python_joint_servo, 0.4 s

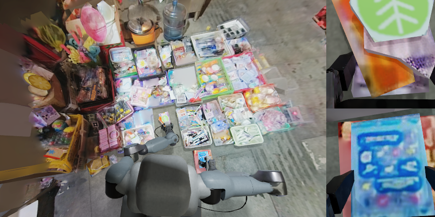R joints -39 12 -79 110 75 18 32, 159 -351 88, 44 5 -90, 11 -99 -1, 86. L joints 38 -87 44 -56 -77 -10 -60, 483 -6 23, 62 17 -77, 31 -95 5, 75. Camera 71 3 1504, 36 2 -93, 5 -100 0
right.servo_j([-0.689, 0.204, -1.383, 1.914, 1.312, 0.321, 0.558])
right.gripper.move(0.086)
left.servo_j([0.658, -1.511, 0.773, -0.984, -1.344, -0.175, -1.046])
left.gripper.move(0.075)

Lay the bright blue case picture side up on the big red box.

right.servo_j([-0.699, 0.219, -1.389, 1.894, 1.310, 0.335, 0.554])
right.gripper.move(0.045)
left.servo_j([0.633, -1.513, 0.812, -0.959, -1.388, -0.199, -1.036])
left.gripper.move(0.035)
